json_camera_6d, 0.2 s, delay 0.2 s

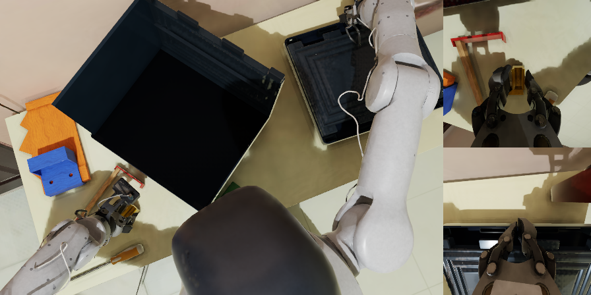R 381 -406 1196, -15 -26 95, 95 -31 6, 1. L -263 184 1110, 30 -15 94, 76 63 -14, 27. Camera 1166, 0 -19 -98
{"right": {"position": [0.381, -0.406, 1.196], "rotation": [-0.285, -0.913, -0.291, 0.948, -0.314, 0.059], "gripper": 0.001}, "left": {"position": [-0.263, 0.184, 1.110], "rotation": [0.572, -0.762, -0.304, 0.764, 0.629, -0.142], "gripper": 0.027}}

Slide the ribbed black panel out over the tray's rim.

{"right": {"position": [0.397, -0.361, 1.187], "rotation": [-0.283, -0.916, -0.283, 0.949, -0.311, 0.058], "gripper": 0.001}, "left": {"position": [-0.263, 0.184, 1.110], "rotation": [0.572, -0.762, -0.304, 0.764, 0.629, -0.142], "gripper": 0.000}}
